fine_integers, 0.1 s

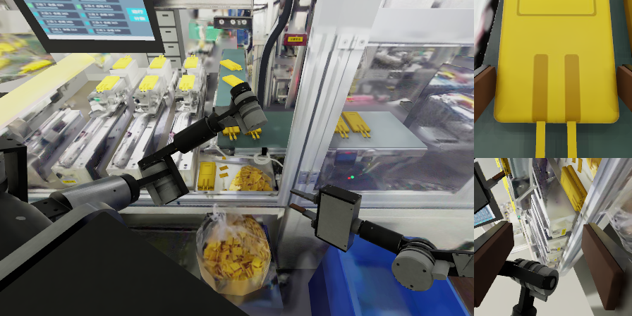R 552 97 207, 22 93 -29, -28 -23 -93, 41. L 731 432 223, 43 40 -81, 68 -73 -1, 68. Base. Head 32 42. Camera 120 29 729, 63 39 -67, 53 -85 1
55169,9699,20665,-18190,4210,-46,4118,73057,43227,22254,-25969,-10134,-8402,6773,0,0,0,5566,7313

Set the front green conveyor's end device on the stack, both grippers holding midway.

55142,9711,20657,-18196,4199,-48,4050,72999,43233,22797,-25970,-10087,-8357,5530,-3,4,-3,5552,7296
